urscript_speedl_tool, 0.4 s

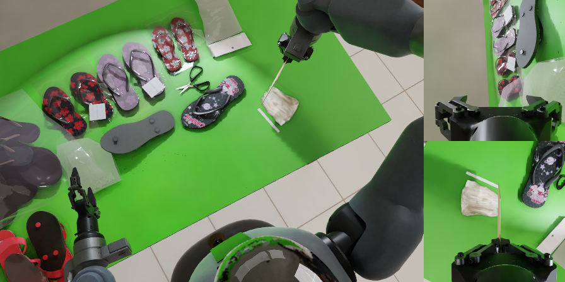R 210 1027 518, -5 99 9, -88 -9 47, 2. L -337 1021 182, -28 36 89, 10 93 -34, 102. Camera 1200, 0 96 27, 100 0 0

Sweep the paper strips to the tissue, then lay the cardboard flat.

speedl(in_tool([-0.211, 0.014, 0.025, -0.04, -0.12, 1.30]), a=5) # right
rq_move(255) # right
speedl(in_tool([0.000, 0.000, 0.000, 0.00, 0.00, 0.00]), a=5) # left
rq_move(1) # left
